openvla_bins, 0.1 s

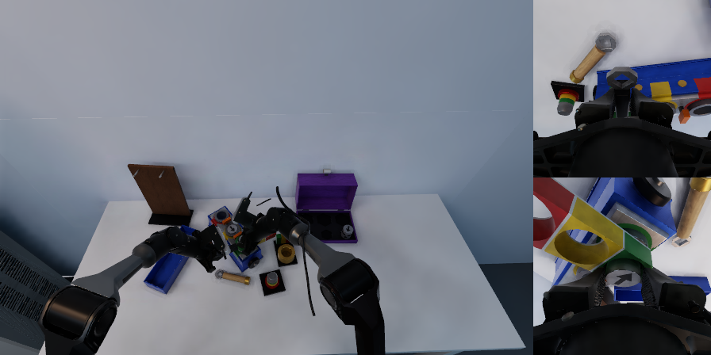R -76 201 892, -52 43 74, -32 71 -63, 36. L -159 247 872, 44 40 80, -47 -66 59, 18. Camera 916, 0 -67 -74

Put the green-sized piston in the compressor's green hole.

128 127 127 128 128 128 112 128 128 128 128 128 128 0
